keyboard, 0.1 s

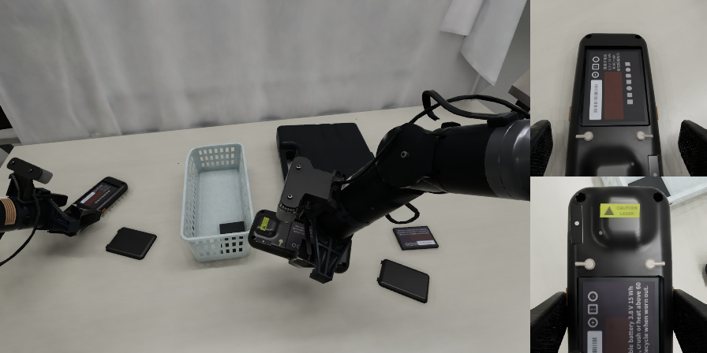R 57 388 276, -41 89 22, 27 -11 96, 69. L -383 482 417, 32 66 67, 90 0 -43, 89. Camera 516, 0 69 73, 100 0 0

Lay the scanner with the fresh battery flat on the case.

R> d5 r3 w9 e3 x11 L> f2
